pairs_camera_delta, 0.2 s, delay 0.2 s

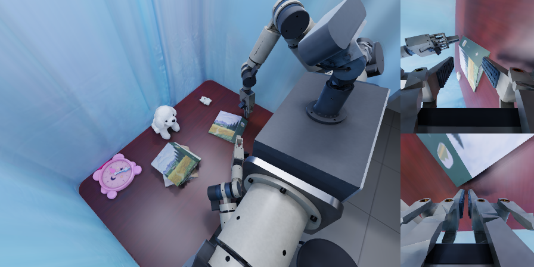R 284 -112 1024, 21 62 76, -46 -62 63, 6. L 193 42 878, 19 -52 83, -9 84 54, 50. Camera 821, 0 -56 -83

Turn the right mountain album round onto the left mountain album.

R: position x=-12 y=-26 z=-15 rotation rx=-3.2 ry=+9.7 rz=-3.1 grip=+55 | L: position x=-1 y=+11 z=+20 rotation rx=-0.1 ry=-0.1 rz=+0.1 grip=+1
